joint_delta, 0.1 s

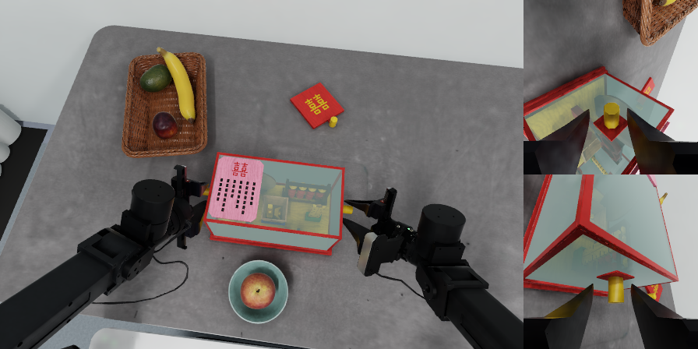R joints 7 89 37 14 -38 -83, 356 -154 100, 52 69 -50, 70 -1 71, 40. L joints -22 82 40 1 4 -104, 359 147 103, 67 -33 -67, 70 -1 71, 39. Camera 144 5 765, 38 4 -92, 11 -99 0

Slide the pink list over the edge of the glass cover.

R455414516371465463501 L503408516390500505541
